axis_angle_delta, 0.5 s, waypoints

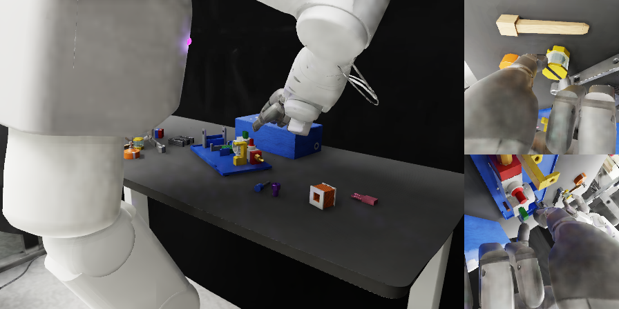R 398 -91 106, -18 62 -76, -94 -32 -4, 17, tips -39 -86 193, -36 -108 192, -19 -80 97, 0 -82 92, 20 -87 81. L 284 284 31, -9 -15 -98, 85 -52 1, 28, tips -43 83 195, -42 120 197, -17 78 100, 1 80 93, 21 82 84. Camera -416 -699 347, 73 62 -30, 65 -76 0

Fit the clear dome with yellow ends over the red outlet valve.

right position: 0.0 0.0 0.0; gripper: 1.9; thumb: 0.0 -0.1 0.0; index: 0.0 0.1 0.0; middle: 0.0 0.0 0.0
left position: -0.1 0.1 4.1; rotation: 0.73 0.67 0.16 0.1; gripper: 0.0; ring: 0.0 0.0 0.0
